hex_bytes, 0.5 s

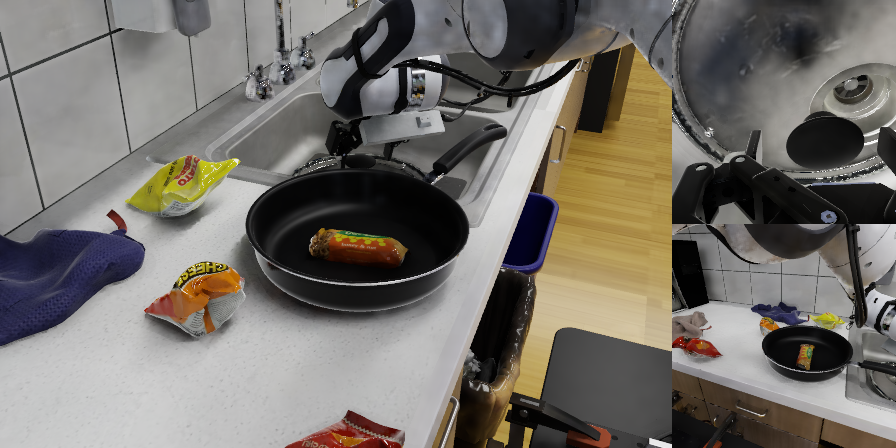R 50 559 1129, -12 93 34, -93 2 -36, 88. Camera 626, 0 52 85, 100 0 0

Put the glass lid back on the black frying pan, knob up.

8017FF894800800800010
